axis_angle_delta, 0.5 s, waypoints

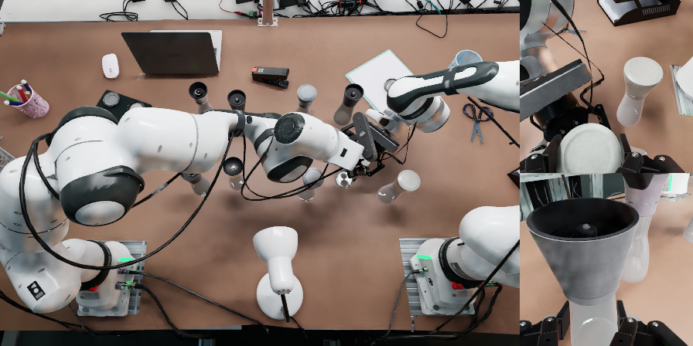R 277 -254 68, -62 60 -51, 70 72 0, 52. L 277 -260 205, 9 -67 -74, -99 -14 0, 64. Camera -44 18 1044, 32 2 -95, -1 -100 -2

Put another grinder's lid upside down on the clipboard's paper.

right position: 2.2 -2.1 1.6; rotation: -0.31 -0.39 0.86 0.8; gripper: 8.9
left position: 0.2 0.0 1.4; rotation: -0.18 -0.70 -0.69 4.4; gripper: 2.4
